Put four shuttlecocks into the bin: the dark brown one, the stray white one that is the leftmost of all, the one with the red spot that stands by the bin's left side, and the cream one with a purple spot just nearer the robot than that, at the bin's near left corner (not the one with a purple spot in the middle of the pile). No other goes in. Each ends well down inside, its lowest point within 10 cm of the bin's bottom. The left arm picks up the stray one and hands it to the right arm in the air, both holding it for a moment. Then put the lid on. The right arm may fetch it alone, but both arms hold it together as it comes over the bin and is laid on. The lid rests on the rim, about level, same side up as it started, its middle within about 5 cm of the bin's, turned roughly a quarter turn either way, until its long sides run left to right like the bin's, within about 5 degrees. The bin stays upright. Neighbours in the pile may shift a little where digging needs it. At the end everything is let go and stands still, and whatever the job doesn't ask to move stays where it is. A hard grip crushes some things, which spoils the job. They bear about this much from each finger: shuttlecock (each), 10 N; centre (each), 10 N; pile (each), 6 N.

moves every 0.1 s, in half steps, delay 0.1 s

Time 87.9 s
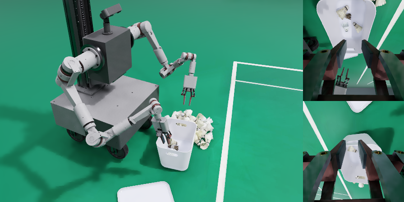C534 R515785549525597507411520542025e422740508 L554766627486588455596500472031e532746726 E500560

R456586449499480503500e425512470
R441600437497478504500e410512469
R427610428496478502500e398508466
R409618420496476502500e389502467
R393618412495474503500e385494469
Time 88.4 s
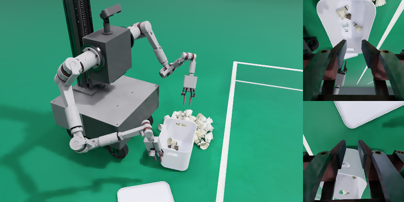C534 R499814532522597511404520518025e398742500 L554766627487588455596500472031e532746726 E500560

R383614409495476503500e385486471
R375606406493478504500e386480475
R367594406490478503500e391472479
R367582410490478503500e397468481
R370568415490482503500e408464486
